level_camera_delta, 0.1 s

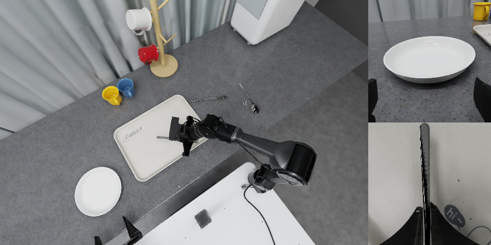R -22 716 196, -48 88 5, 11 1 99, 6. L -259 704 -144, -56 16 82, 83 12 54, 100. Camera 760, 0 93 36, 100 0 0

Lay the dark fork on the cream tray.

R465493493504493506494
